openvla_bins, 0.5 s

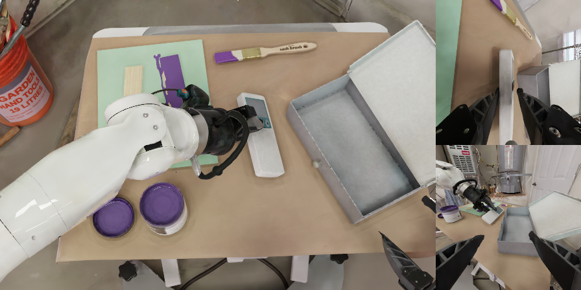R 277 110 610, -51 -59 63, 84 -50 21, 84. L 65 -25 749, 68 -6 73, 65 -41 -64, 35. Camera 719, 0 -39 -92

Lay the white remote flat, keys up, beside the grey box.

128 128 128 128 128 128 254 106 127 115 127 123 131 107
